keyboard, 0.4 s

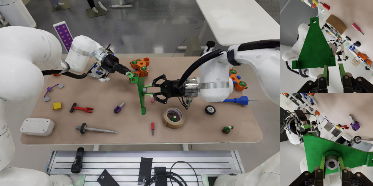R 24 564 397, -97 23 11, 6 62 -78, 30. L -50 576 497, 81 17 -57, 27 75 61, 26. Camera 721, -2 83 56, 100 2 0

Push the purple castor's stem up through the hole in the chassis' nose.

R> d9 r1 w2 e1 x30 L> a3 f2 s5 i2 e2 l1 x1
